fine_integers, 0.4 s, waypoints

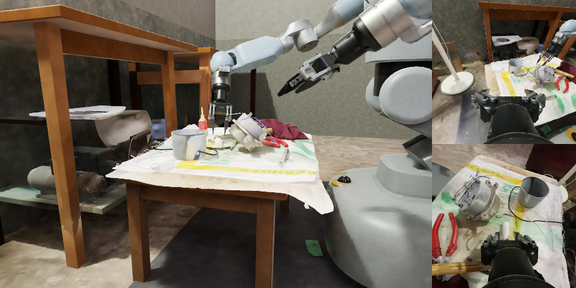R 562 -44 48, -11 50 -86, 92 38 11, 40. L 291 324 204, 77 -23 -59, -27 -96 3, 104. Camera 237 983 230, 31 -93 -20, -95 -31 -1
56152,-4441,4825,-14783,-22761,-5293,4015,29125,32443,20420,26564,-3424,13377,10360

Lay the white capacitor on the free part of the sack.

55715,-2892,1715,-14823,-22714,-5225,4000,29125,32443,20420,26564,-3424,13377,10360
